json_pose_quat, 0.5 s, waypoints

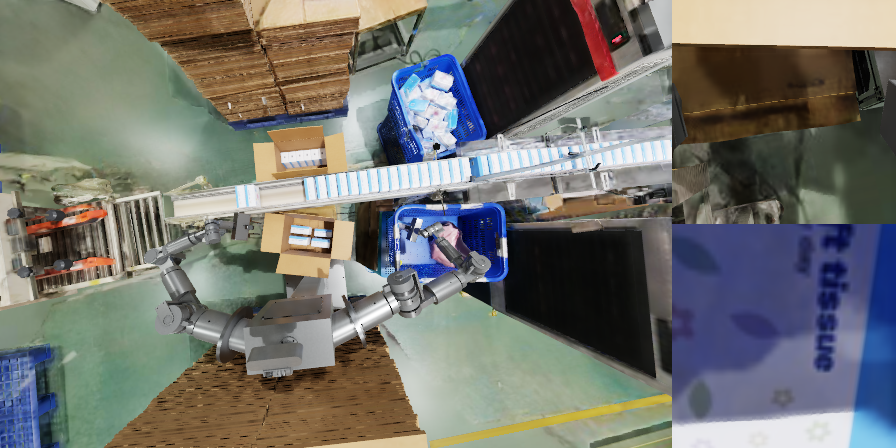R 317 -780 99, 16 -6 -98, 91 -37 17, 59. L 416 295 308, -13 -50 -86, -98 19 3, 65. Camera 336 -214 1592, 4 -1 -100, -10 -99 0
{"right": {"position": [0.317, -0.780, 0.099], "rotation": [0.072, 0.826, 0.558, 0.049], "gripper": 0.059}, "left": {"position": [0.416, 0.295, 0.308], "rotation": [0.216, 0.617, -0.740, 0.158], "gripper": 0.065}}

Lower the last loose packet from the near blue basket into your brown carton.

{"right": {"position": [0.316, -0.790, 0.139], "rotation": [0.074, 0.825, 0.558, 0.051], "gripper": 0.047}, "left": {"position": [0.416, 0.294, 0.308], "gripper": 0.064}}
